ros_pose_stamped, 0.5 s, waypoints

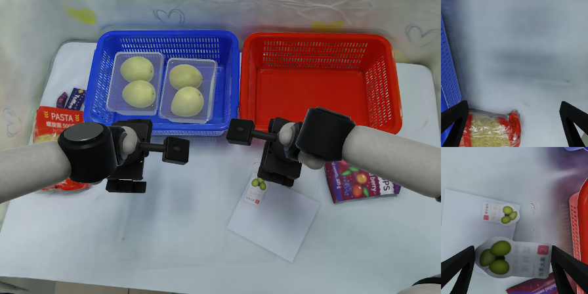R 336 -71 143, 5 24 -97, 98 -20 0, 72. L 311 190 165, 3 2 -100, -100 -1 -3, 89. Camera 88 -14 826, 37 6 -93, 5 -100 -5
right_pose: {position: {x: 0.3362, y: -0.0708, z: 0.1426}, orientation: {x: -0.769, y: -0.627, z: -0.096, w: 0.077}}
right_gripper: {position: 0.0725}
left_pose: {position: {x: 0.3106, y: 0.1898, z: 0.1649}, orientation: {x: -0.712, y: 0.702, z: -0.002, w: 0.018}}
left_gripper: {position: 0.0891}

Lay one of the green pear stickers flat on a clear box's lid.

right_pose: {position: {x: 0.3790, y: -0.0298, z: 0.1544}, orientation: {x: -0.724, y: -0.679, z: -0.086, w: 0.085}}
right_gripper: {position: 0.0701}
left_pose: {position: {x: 0.3114, y: 0.1900, z: 0.1661}, orientation: {x: -0.712, y: 0.702, z: -0.001, w: 0.020}}
